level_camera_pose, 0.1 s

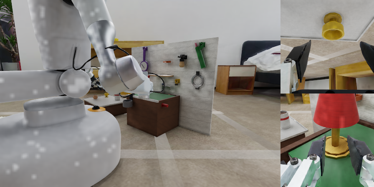R 19 168 1075, 1 18 98, 100 0 -1, 27. L -383 253 1537, 46 76 45, -70 0 71, 67. Camera 448, 0 18 98, 100 0 0
R505542519501518598600500499027 L404563634546576545430500571067

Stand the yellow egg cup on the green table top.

R505542517501518598600500499028 L404563634546576545430500571065
